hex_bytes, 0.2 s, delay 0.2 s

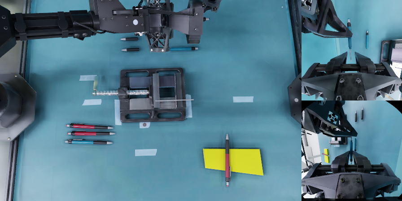R 92 656 379, -32 81 -48, -1 51 86, 9. L 24 669 373, 32 83 46, -3 49 -87, 26. Camera 782, -4 98 22, 100 4 0

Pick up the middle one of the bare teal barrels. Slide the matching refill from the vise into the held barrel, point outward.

8008008007F17FA7F8FFF7FE80476A8008008009DC
